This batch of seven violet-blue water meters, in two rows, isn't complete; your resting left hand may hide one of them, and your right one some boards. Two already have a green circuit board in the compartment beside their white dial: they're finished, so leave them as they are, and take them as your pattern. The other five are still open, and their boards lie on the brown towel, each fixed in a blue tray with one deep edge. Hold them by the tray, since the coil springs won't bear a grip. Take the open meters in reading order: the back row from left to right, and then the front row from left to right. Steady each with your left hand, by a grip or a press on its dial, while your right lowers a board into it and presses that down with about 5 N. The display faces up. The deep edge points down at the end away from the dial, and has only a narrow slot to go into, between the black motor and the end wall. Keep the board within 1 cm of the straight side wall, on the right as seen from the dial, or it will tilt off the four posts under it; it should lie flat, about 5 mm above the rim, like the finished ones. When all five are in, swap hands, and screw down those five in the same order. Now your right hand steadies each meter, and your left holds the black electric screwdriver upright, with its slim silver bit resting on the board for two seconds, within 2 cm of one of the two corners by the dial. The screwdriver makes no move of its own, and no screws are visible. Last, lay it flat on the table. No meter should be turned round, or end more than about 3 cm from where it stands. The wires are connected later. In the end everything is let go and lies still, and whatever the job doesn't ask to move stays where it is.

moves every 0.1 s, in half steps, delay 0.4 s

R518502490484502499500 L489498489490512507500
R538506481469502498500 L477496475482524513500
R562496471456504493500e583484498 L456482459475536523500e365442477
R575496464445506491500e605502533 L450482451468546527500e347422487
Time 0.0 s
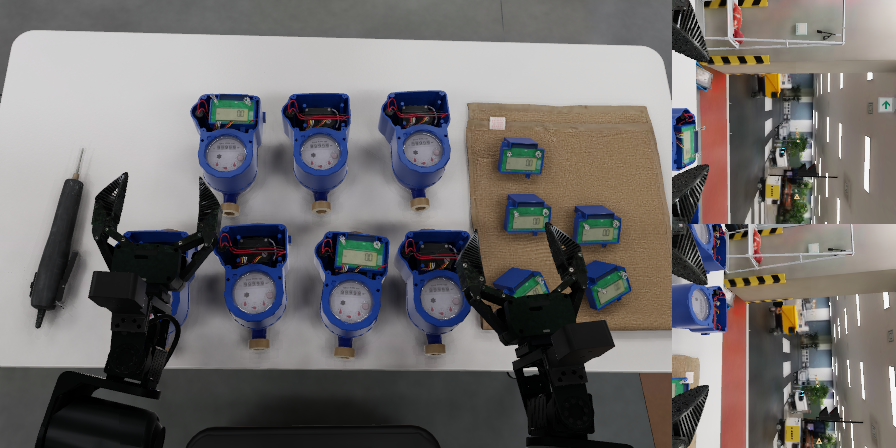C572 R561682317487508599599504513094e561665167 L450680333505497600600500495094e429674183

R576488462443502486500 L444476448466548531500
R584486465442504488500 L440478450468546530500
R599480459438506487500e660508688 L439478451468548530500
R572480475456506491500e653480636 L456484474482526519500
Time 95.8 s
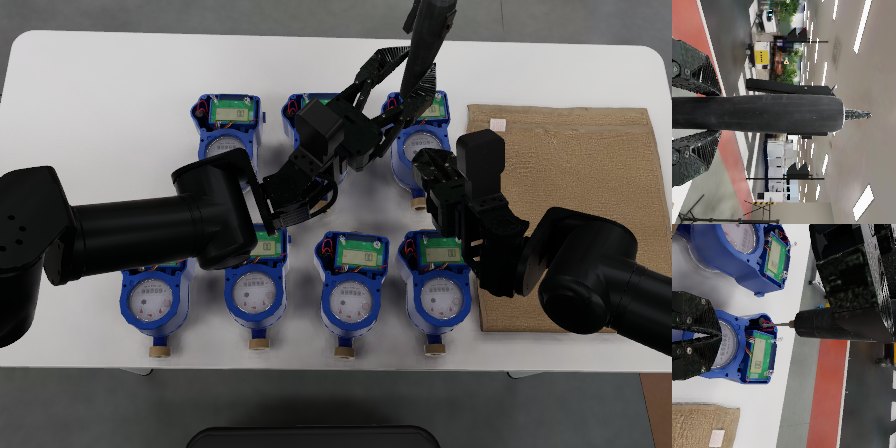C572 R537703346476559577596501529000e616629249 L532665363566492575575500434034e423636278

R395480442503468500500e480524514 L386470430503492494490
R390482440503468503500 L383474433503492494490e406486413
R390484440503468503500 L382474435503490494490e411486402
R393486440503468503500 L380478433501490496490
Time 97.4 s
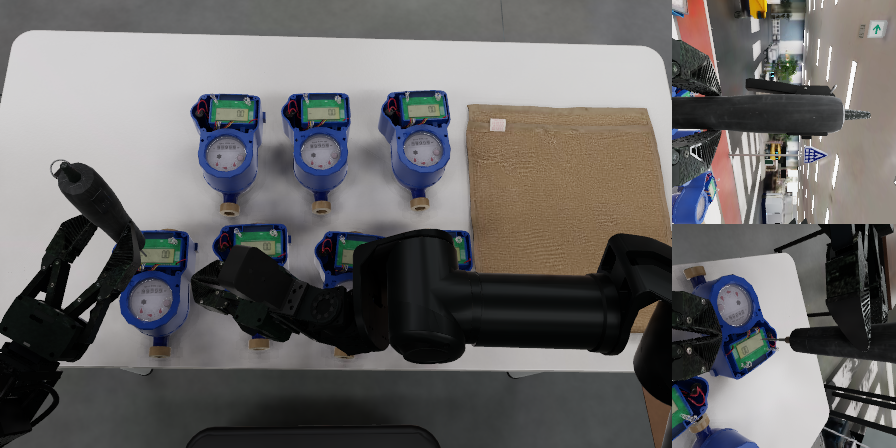C572 R456701294424558528536502593000e588642268 L441666307545491589589499455034e369618219

R499490510 L499480504
R500488511 L499480504
R499488510 L497486506
R499488510 L499490504
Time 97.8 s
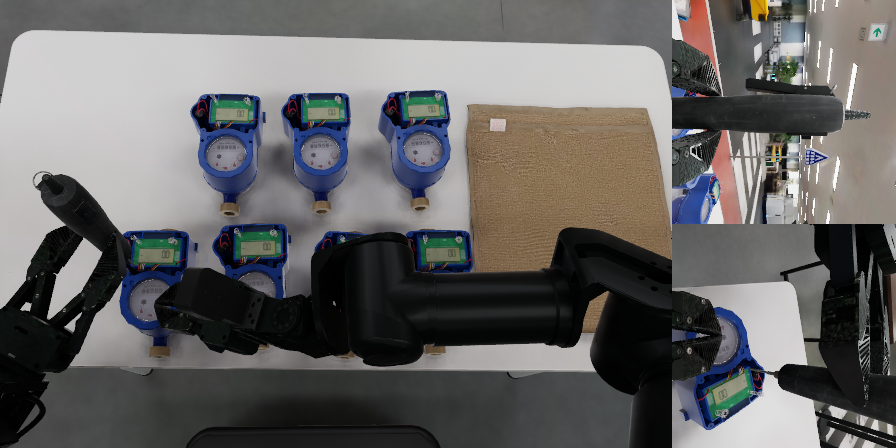C572 R446703287421558520525501597000e579644271 L438668305544492589590499456034e368617217

R497490506 L500494503
R499494504
R499496504
R500498503
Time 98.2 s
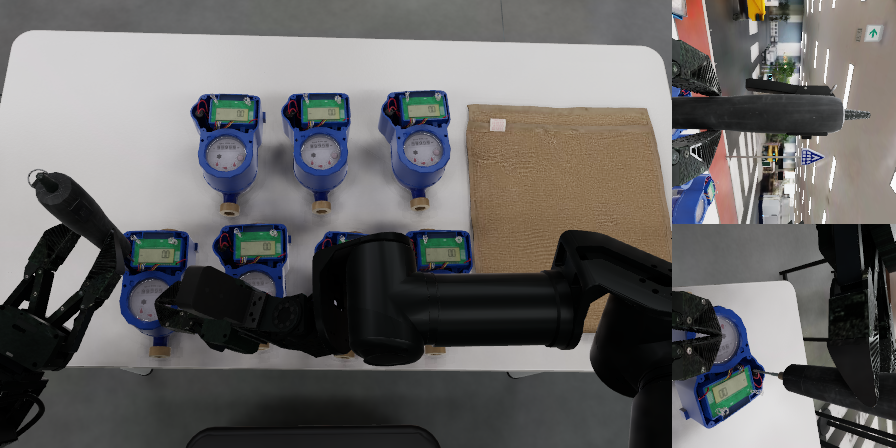C572 R446703288421558520526501597000e580645270 L438666306544490589590499456034e368617217

hold
hold
hold
hold
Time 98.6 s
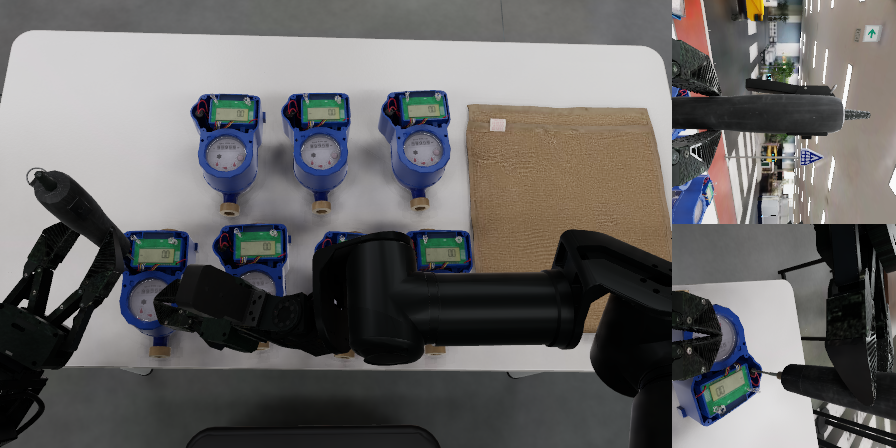C572 R446702288421558521526501597000e579645270 L437665306544490589590499456034e368617217

R483514506 L500512503
R468530510 L500526506
R472536503 L499534501
R487536496 L497532494
R500528494 L496524493
R506524491 L497520492
R506516491 L497514494
R504512496 L499510496
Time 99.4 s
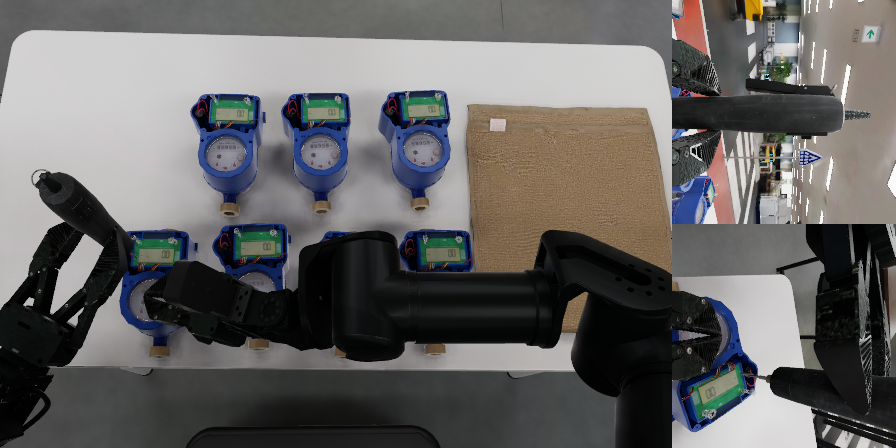C572 R442706291421557521526500597000e575647270 L437669307544489589590499456034e369620221

R503508497 L500510497
R504508496 L500510497
R504508496 L500510497
R504508496 L500510497
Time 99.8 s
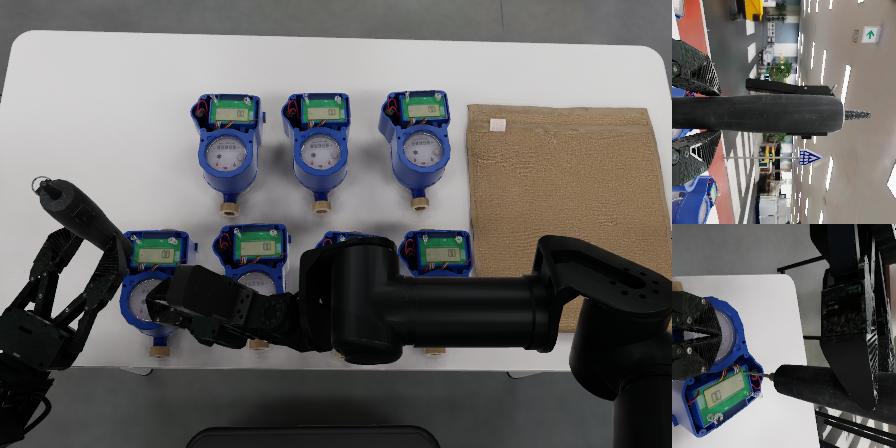C572 R442708290420557521526500597000e575648270 L437670306544488589590499456034e370621222

R501508496 L500508497
R501508496 L500508497
R503508497 L500508497
R503508497 L500508497
R503508497 L500508497
R503508497 L500508497
R503506497 L500506497
R503506497 L501506499
R503508497 L501506499
R503508497 L500508497
R503506497 L500506497
R503506497 L501506499
R503508497 L501506499
R503508497 L501506499
R503506497 L501506499
R503506497 L500506497
R503508497 L500506497
R503508497 L501506499
R503506497 L501506499
R503506497 L500506497
R503508497 L500506497
R503508497 L501506499
R503506497 L501506499
R503506497 L500506497
R503508497 L500506497
R503508497 L501506499
R503506497 L503494503
R503506497 L506482508
R506482497 L503484508
R510456498 L500484506
R537450505500504500500 L503464506
R558450512503508503500 L504442504
R596476510501510501500 L533444507504506496490
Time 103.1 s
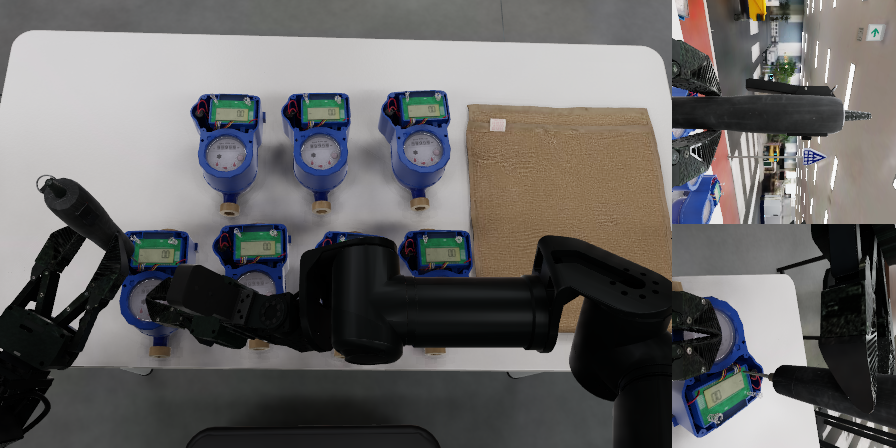C572 R442708290421557521526501597000e576647270 L437670306544491589590500456034e369619220

R612484509503510503500e606488447 L561462509504510496490
R622492510503512503500e610486431 L593480510504518496490
R617492503500512503500 L610484513506522497490
R591488508500510503500 L618486511506522497490
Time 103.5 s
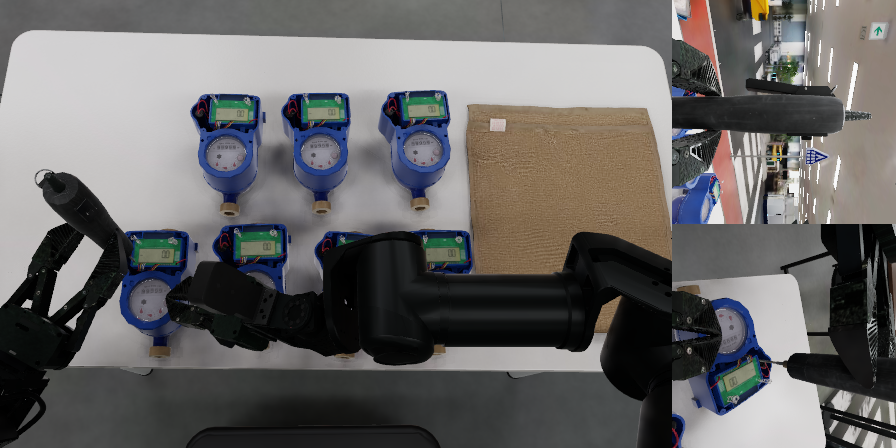C572 R450704289422559522528501596000e582644269 L438668306545492589589500455034e368617217

R567490506501508501500 L615484512504522496490
R530490501 L589484509504518496490
R506492500 L564482509504512496490e514526528
R493488501 L531484508504504496490e507516510
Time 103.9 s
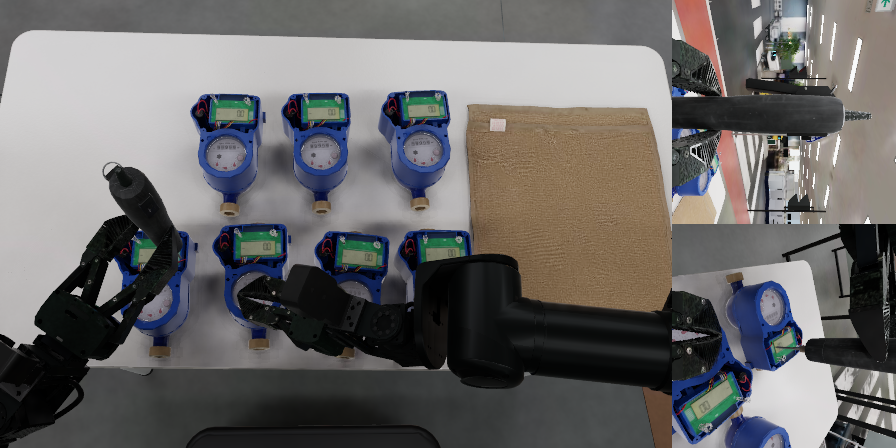C572 R476703291424558529537501593000e604640257 L457667308556493583583500444034e370620224

R494488503 L510482507
R494490503 L501482504
R494490503 L500482506
R494492503 L499482504
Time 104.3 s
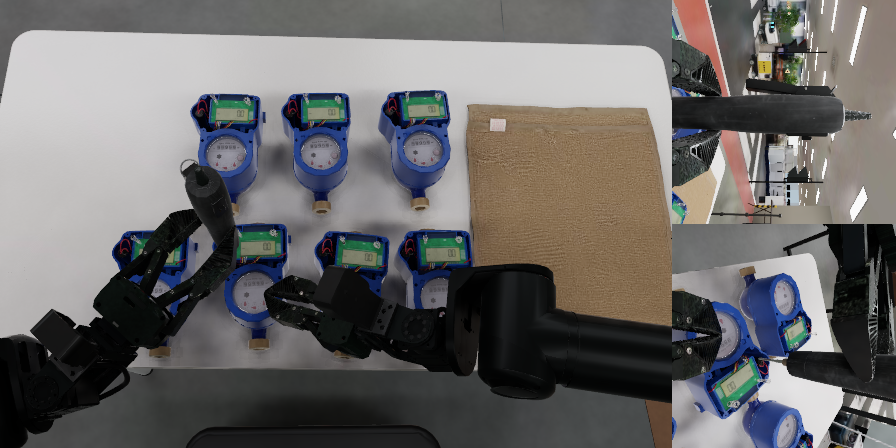C572 R483703291425559531539501592000e610637252 L473668308564492576576499435034e373626232

R496492501 L500484503
R497494503 L500488503
L500492503
L501494501
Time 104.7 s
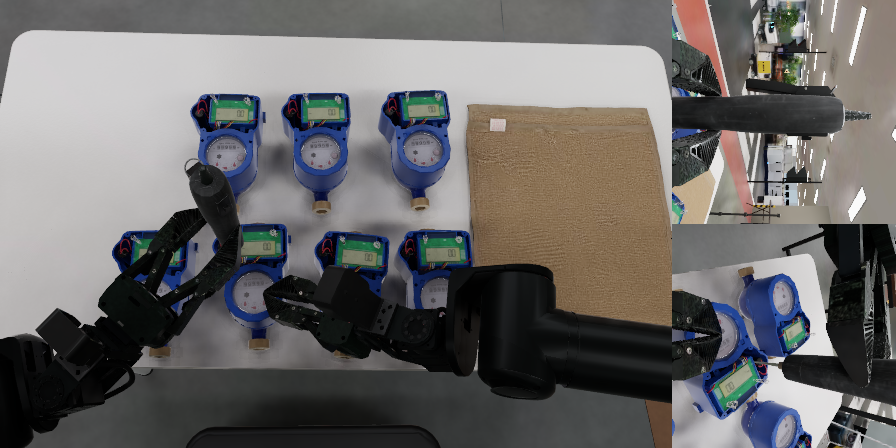C572 R483703291425558531539501592000e610637252 L474667309564491576576499436034e373627232

L501496501
hold
hold
hold
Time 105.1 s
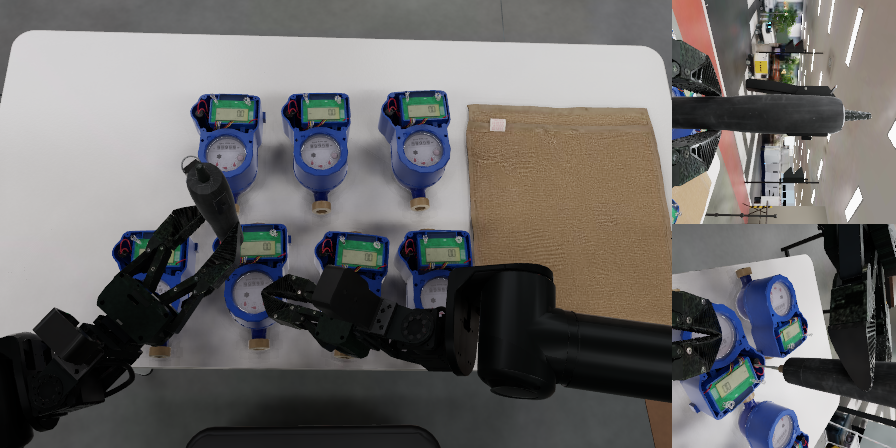C572 R482702291425558531539501592000e610637252 L474666309564490576577499436034e373627232

R486516506 L501512501
R470530513 L501524504499502501490
R475536506 L497532500
R489534500 L494528497
R501528493 L496524493
R507522490 L496520493
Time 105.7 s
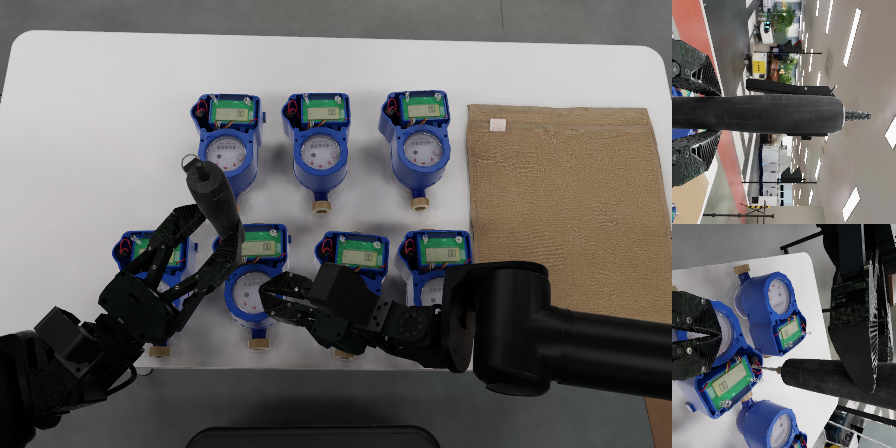C572 R480703293424557532539500592000e609638253 L475666309564489576576499435034e374627233

R506516491 L494514494
R506510494 L497510497
R503508494 L497508497
R503508494 L497508497
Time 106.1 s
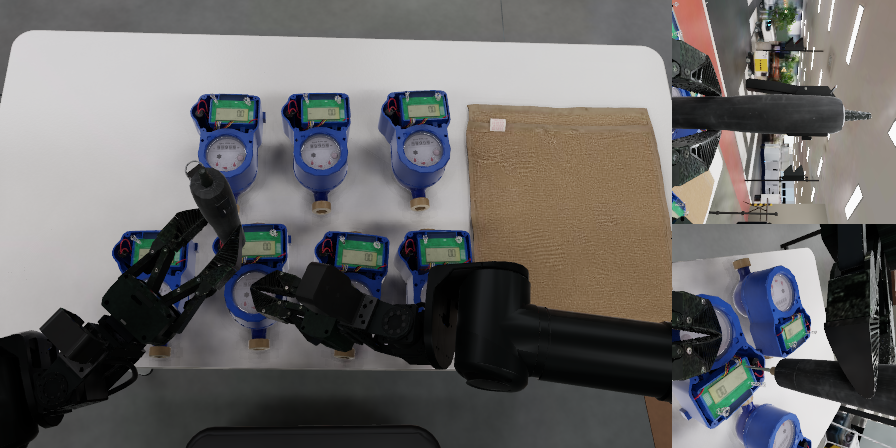C572 R478708294424557532539500592000e605641254 L474670309565490576576499435034e375629234

R503508494 L497508497
R503508494 L499508499
R503508494 L499508499
R503508494 L499508499
R503506494 L499508499
R503506494 L499506499
R503506494 L499506499
R504506496 L499506499
R504506496 L500506500
R503506494 L500506500
R503506494 L500506500
R504506496 L500506500
R504506496 L500504500
R503506494 L500504500
R503506494 L500504500
R504506496 L500504500
R504506496 L500504500
R503506494 L500504500
R501506496 L500504500
R503506497 L500504500
R504506496 L500504500
R504506496 L500504500
R503506497 L500504500
R501506496 L500504500
R503506494 L500504500
R504506496 L500504500
R503506497 L500504500
R501506496 L500504500
R504506496 L500504500
R504506496 L504492504
R503506497 L509480508
R507478496 L507482507
R513448496 L503482503
R547446504501512501500 L506460503
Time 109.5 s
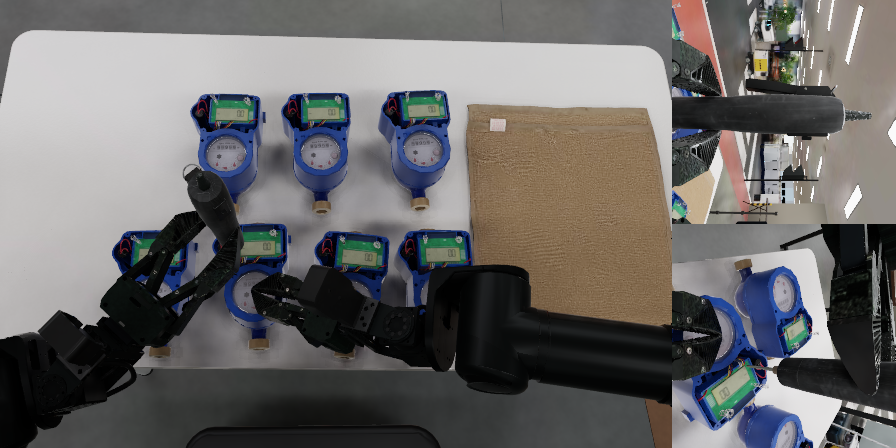C572 R478708293424557532539500592000e606642254 L474671309565490576576499435034e375629234

R574452511507524504500 L509438503
R606482497501530501500 L545438502503504494490
R614488492500532503500 L579454502504508493490
R622494493501534501500e563452399 L612468497506514494490
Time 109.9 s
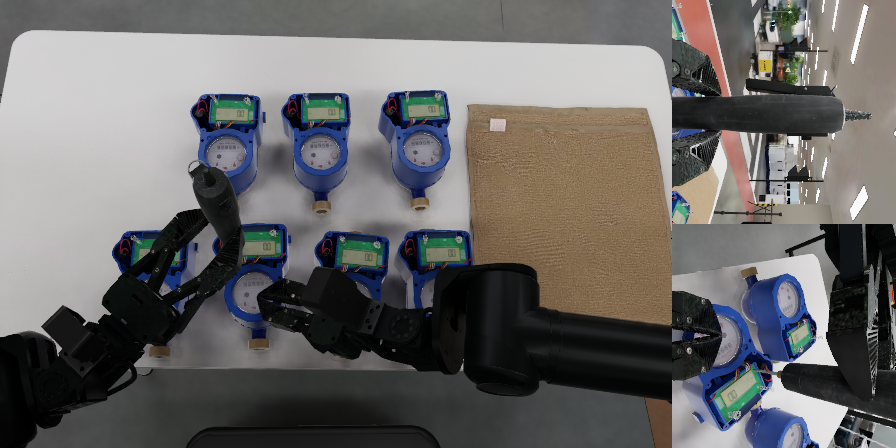C572 R481705291426559531540502592000e609639252 L474670309565493576576499435034e374628234

R622494490501534501500e553446400 L626474497506514494490
R623490492501534501500 L634474497506514494490e554556564
R624492493501534501500 L634476497504514493490e561558560
R623494492501534501500 L629480500504512493490
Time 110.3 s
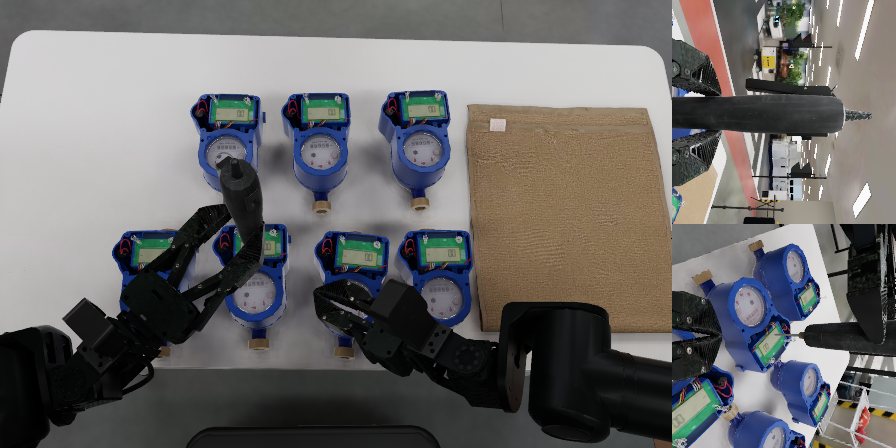C572 R503702291434558547559501581000e621630237 L484667309567494574574499433034e376628237

R624498490500534500500 L630480499503514494490
R599496493500528500500 L627478499503514494490
R575496498503520500500 L626476500506512494490
R537494502503510500500 L602474502506510494490e570538529
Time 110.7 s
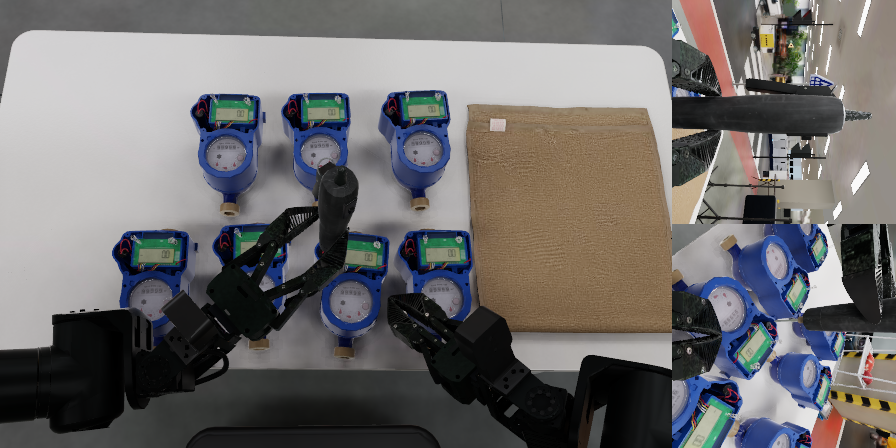C572 R528702289447558562577501564000e630618221 L510667308573494568568499426034e387639250

R513496504 L575476503503508494490e552530515
R497490509 L535478507501502493490
R496488510 L513474504503500494490
R496488510 L501474504503500494490
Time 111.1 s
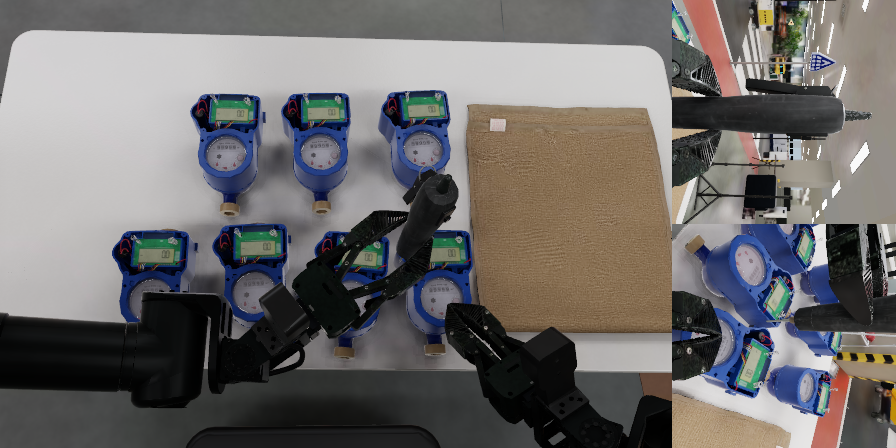C572 R546703287459558570586501550000e631608213 L535668307579494560561499420034e402647260

R496488510 L501472504503500494490
R497490509 L503472503503500494490
R500494506 L501472504503500494490
R500496503 L503478503
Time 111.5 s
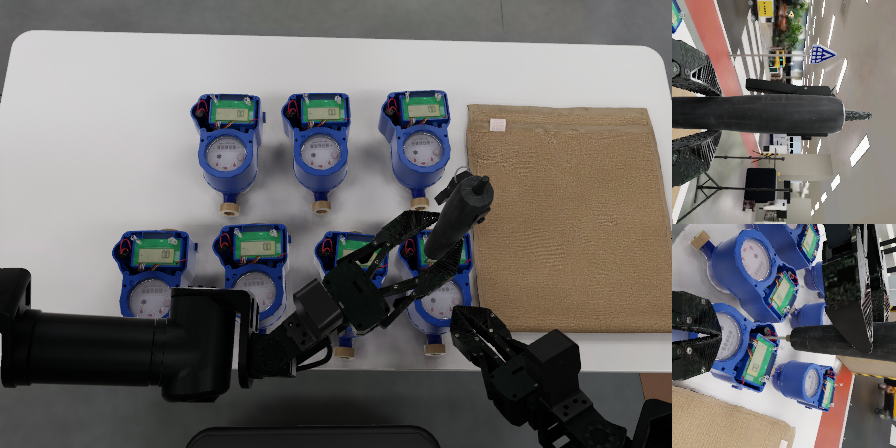C572 R548703287460559570587501549000e632607212 L542669307581494559559499419034e408650262

L501486501
L501492499
L501496499
hold
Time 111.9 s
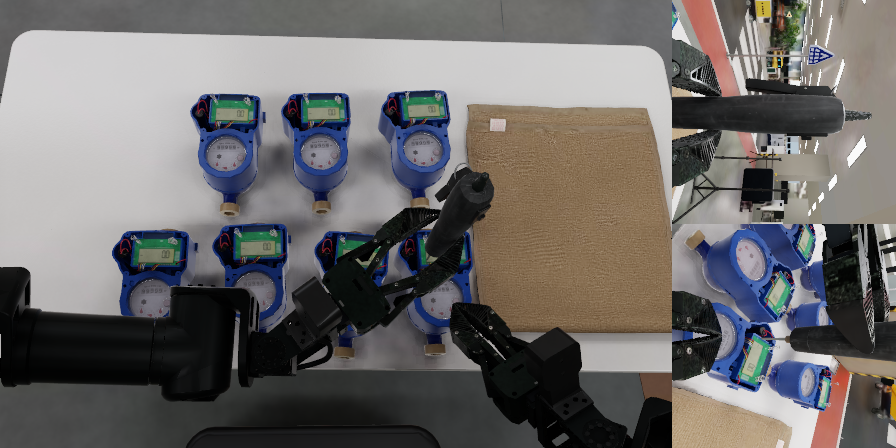C572 R547702288460558571587501549000e632607212 L542667307580492559559498419034e408650262

hold
hold
hold
R490516516 L501512501
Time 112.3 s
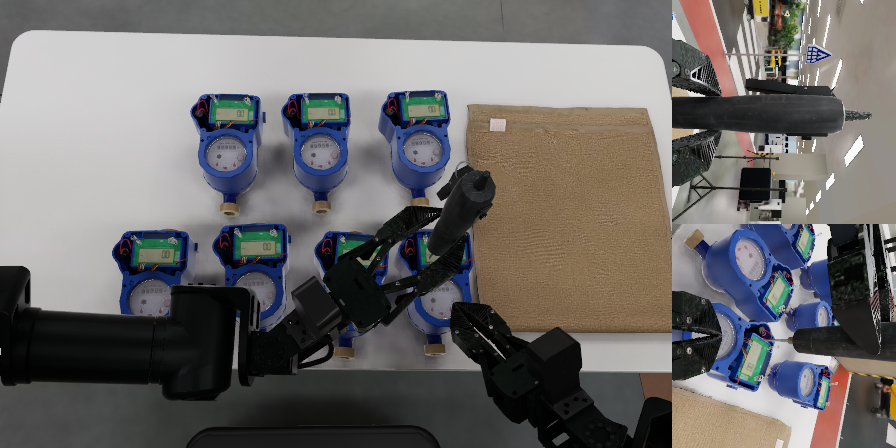C572 R547702288460558571587501549000e631608213 L542666307580491559559498419034e408650262

R481530531 L503526500
R483532526 L501532499499500501490
R493526513 L499530496
R503524500 L496522496
R506520491 L496518493
R504516487 L497512494
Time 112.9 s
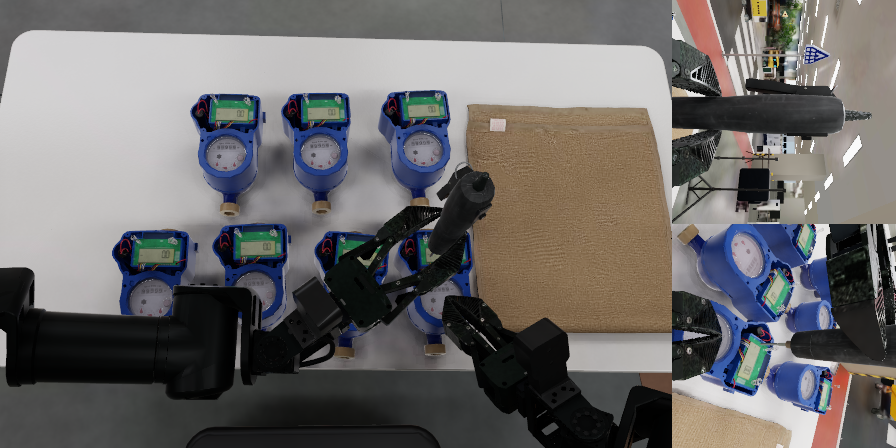C572 R545705291459558571587501549000e631612215 L542668308580491559559499419034e409651262

R500510492 L497510497
R500508494 L497510497
R500508494 L497510497
R500508494 L500510497
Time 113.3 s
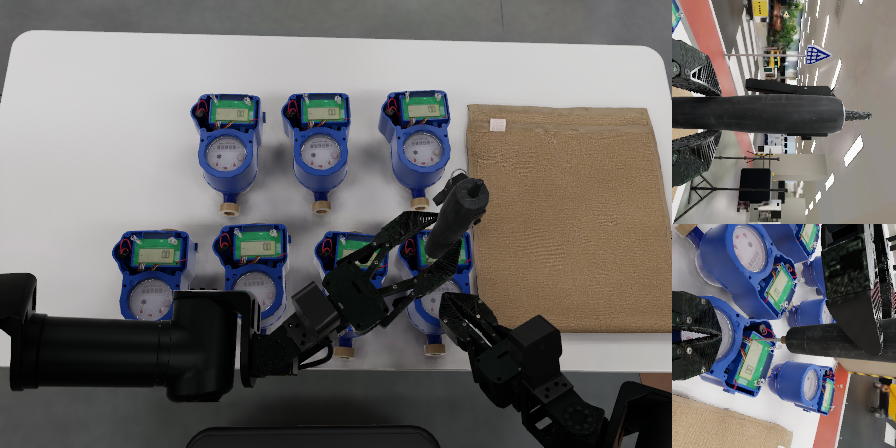C572 R545708292460557571587500549000e631615217 L542670307580491559559499419034e409652261

R500508494 L500510497
R503508494 L500508497
R503506494 L500508497
R503506494 L500508497
R503506494 L500508497
R501506496 L500508497
R501506496 L500506497
R501506496 L500506497
R501506496 L499506499
R501506496 L499506499
R501506496 L500506500
R501506496 L500506500
R501506496 L501506499
R503506494 L500506500
R503506494 L500506500
R501506496 L500506500
R501506496 L500506500
R501506496 L500506500
R501506496 L500506500
R501506496 L500506500
R501506496 L500506500
R501506496 L500506500
R501506496 L500506500
R501506496 L500506500
R501506496 L500506500
R501506496 L500506500
R501506496 L500506500
R501506496 L506494503
R501506496 L510482507
R504474493 L503458506497498503490
R506442489 L494434503
R519408469503500503537 L453434505492494503490
R529394447506500503537 L418448512483490506490
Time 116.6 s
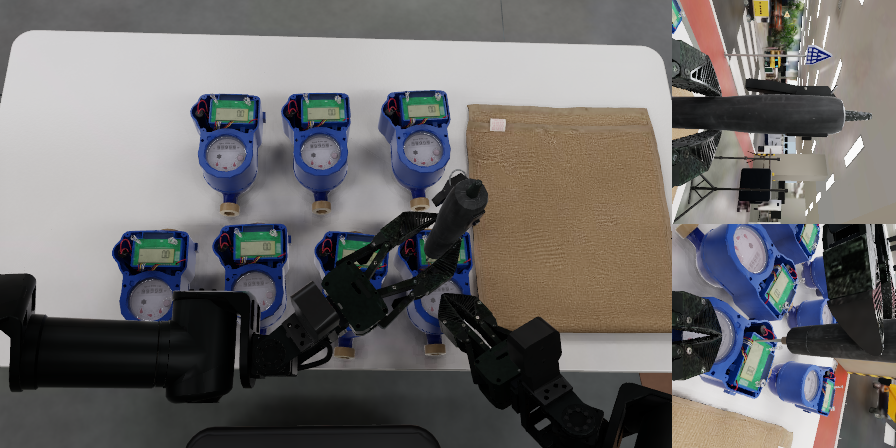C572 R545708292459557572587500549000e631614216 L542671307580491559559498419034e408651261

R536418440503500500540 L391460514477486512490
R525434452500500500540 L387458510476484513490e406434447
R512462476500500500540 L384454510477484512490e412430436
R500482494501500501540 L383456511476484510490
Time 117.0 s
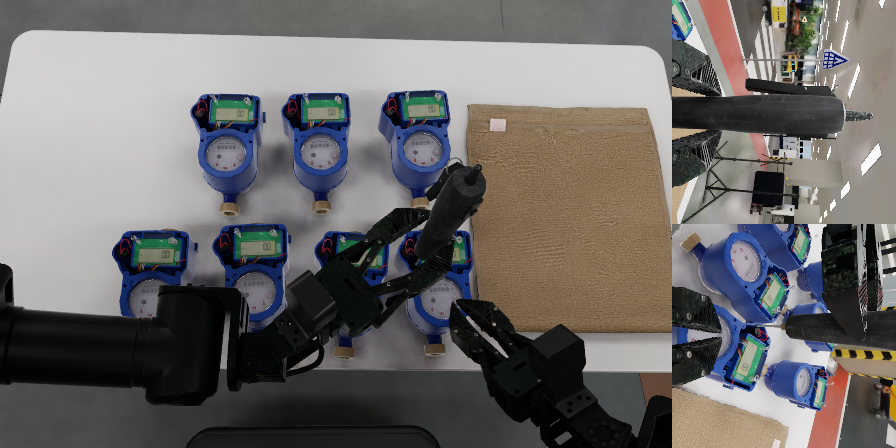C572 R548697286459558571587501549015e631603210 L536667307578503562562495422034e402645260

R494492503503500503531e500496511 L383462514476484513490
R496492504501500501518e500496511 L383460517478484514490
R496492504503500500508 L383460520480484514490
R496490507 L383460522480482514490
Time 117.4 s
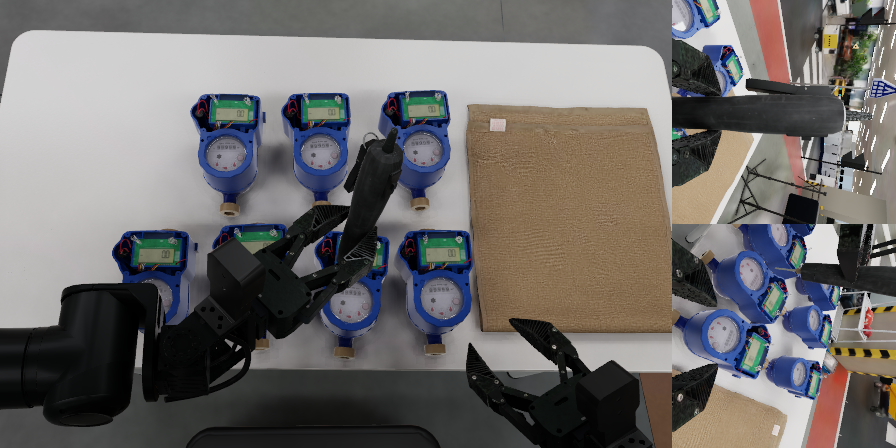C572 R553688278460558571587500549066e629586202 L511667308569527567571486431034e383631250

R496492504 L381464524479482516490
R497496503 L380464525480484517490
L376466532480482517490
L374466534480480517490
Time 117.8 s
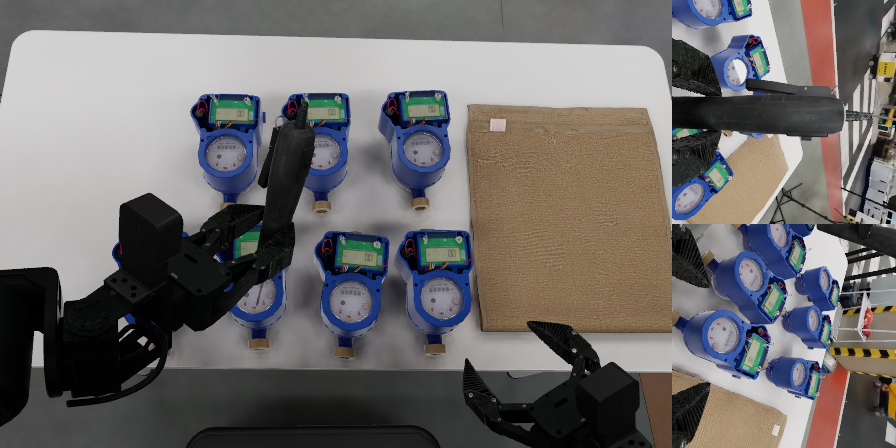C572 R553687278460558571587500549090e629586203 L486667308557551564581480444034e372616235

L374470534480480517490
L373474532479480519490
L374492531478480517490
L379506532479482516490
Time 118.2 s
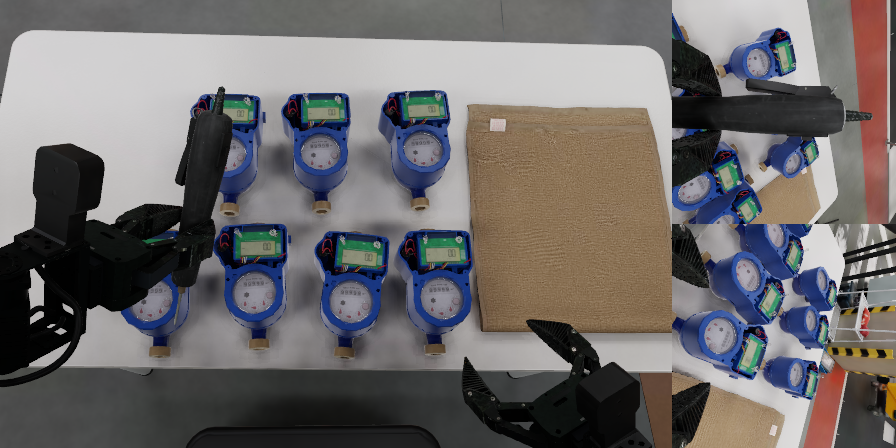C572 R553687278460557571587500549090e629586203 L462667307543572555588480458034e368607224

L387538527478482514490
L397558525479484513490
L408584517479486513490
L417596516483486511490
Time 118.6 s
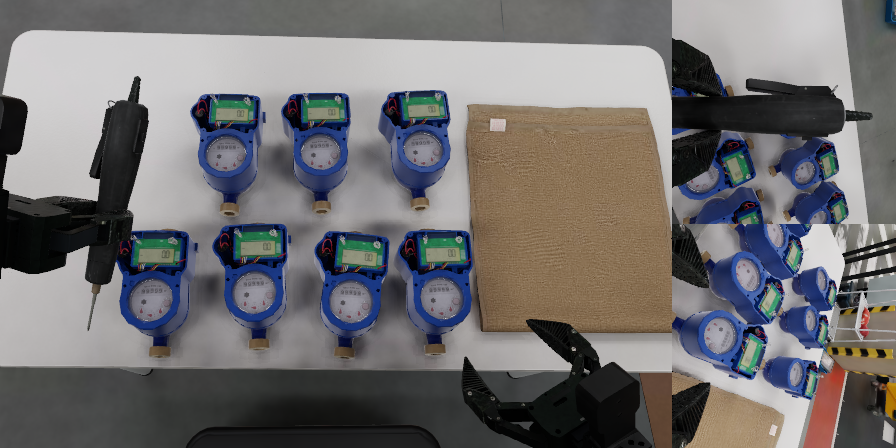C572 R553687278460557571587500549090e629586203 L437668309526587542595485472034e368605225

L425604514483488511490e510536530
L427606512483488511490e513542535
L431608516485488510490
L428608513485488510490
